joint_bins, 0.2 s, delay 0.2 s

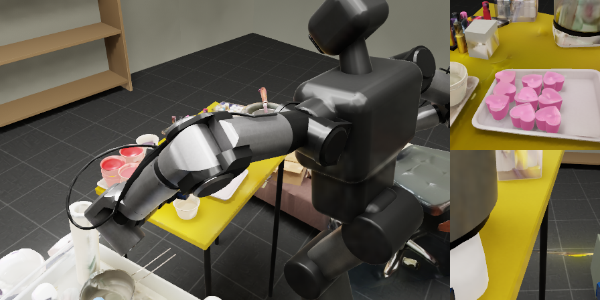R joints 27 -59 35 -133 74 36 14, 310 -218 25, 93 19 -30, 20 -98 0, 88. L joints -8 105 -57 -81 24 -82 50, 290 372 163, 46 -86 -24, -88 -47 0, 99. Camera -439 876 843, 59 -58 -56, -70 -72 0

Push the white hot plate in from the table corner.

131 126 125 134 138 126 141 227 128 128 128 128 128 128 128 250
